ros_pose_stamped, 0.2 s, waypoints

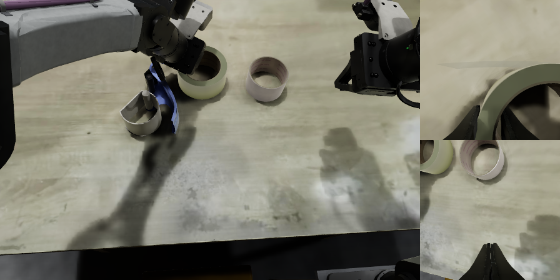R 292 -231 185, 31 26 -91, 6 -96 -25, 0. L 464 0 39, 43 -26 -86, -53 -85 -1, 17. Camera 42 -1 555, 41 -6 -91, -6 -100 4
right_pose: {position: {x: 0.2925, y: -0.2310, z: 0.1851}, orientation: {x: -0.978, y: -0.011, z: -0.162, w: 0.132}}
right_gripper: {position: 0.0000}
left_pose: {position: {x: 0.4645, y: 0.0005, z: 0.0391}, orientation: {x: 0.927, y: -0.269, z: 0.251, w: 0.069}}
left_gripper: {position: 0.0168}

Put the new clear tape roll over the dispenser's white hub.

right_pose: {position: {x: 0.2922, y: -0.2311, z: 0.1849}, orientation: {x: -0.978, y: -0.011, z: -0.161, w: 0.131}}
left_pose: {position: {x: 0.4669, y: -0.0006, z: 0.0531}, orientation: {x: 0.926, y: -0.268, z: 0.257, w: 0.074}}
left_gripper: {position: 0.0000}
